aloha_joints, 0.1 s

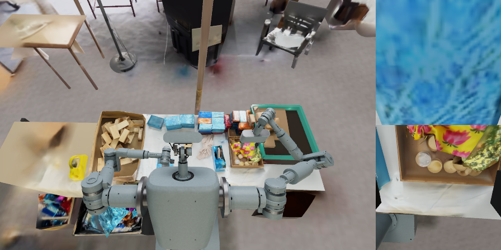R joints -1 37 59 -118 75 119 46, 377 -405 240, -3 0 -100, 4 -100 0, 88. L joints -8 78 1 -108 -51 101 -5, 307 156 46, 3 13 -99, -100 0 -3, 78. Camera -155 -38 1474, 49 2 -87, 1 -100 -2
[-0.136, 1.356, 0.014, -1.893, -0.888, 1.760, -0.088, 0.89, -0.012, 0.653, 1.026, -2.063, 1.311, 2.072, 0.807, 1.00]

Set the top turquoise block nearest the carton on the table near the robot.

[-0.129, 1.353, 0.019, -1.887, -0.876, 1.751, -0.084, 0.82, -0.016, 0.647, 1.026, -2.064, 1.313, 2.071, 0.806, 0.99]
